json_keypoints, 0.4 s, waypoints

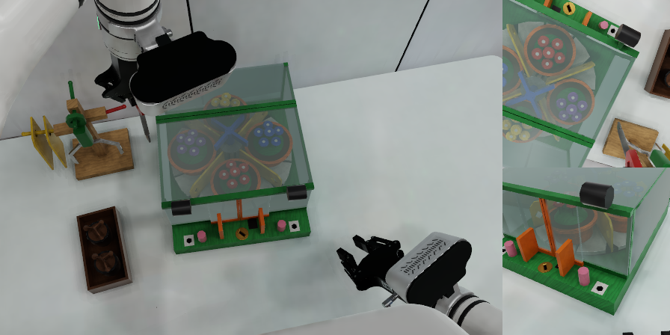R 270 -158 57, 66 34 -67, 45 -89 0, 26. L 475 112 259, 17 15 -97, -35 93 8, 7. Camera 103 35 782, 42 -8 -90, -19 -98 0
{"right": {"points": [191.0, -198.7, 137.5, 259.9, -137.4, 57.3, 280.9, -178.7, 57.1]}, "left": {"points": [454.0, 94.2, 376.2, 470.1, 124.8, 260.5, 479.4, 99.8, 258.3]}}

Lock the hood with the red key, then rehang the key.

{"right": {"points": [190.3, -198.7, 137.9, 259.6, -137.9, 57.8, 280.0, -178.1, 57.6]}, "left": {"points": [408.0, 53.9, 394.9, 418.2, 87.3, 279.6, 427.9, 70.0, 277.2]}}
